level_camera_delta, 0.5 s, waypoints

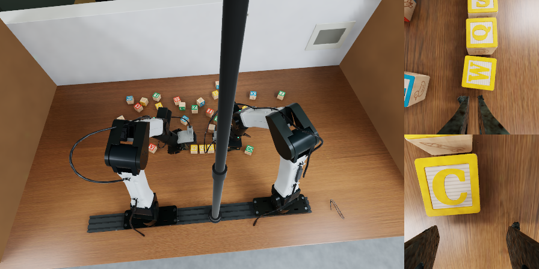R 96 897 472, -23 97 2, -1 -3 100, 56. L -90 892 456, 53 85 6, 7 2 -100, 9. Camera 920, -2 86 51, 100 2 0

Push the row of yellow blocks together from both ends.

R506496494496490537453 L500507492498498500499
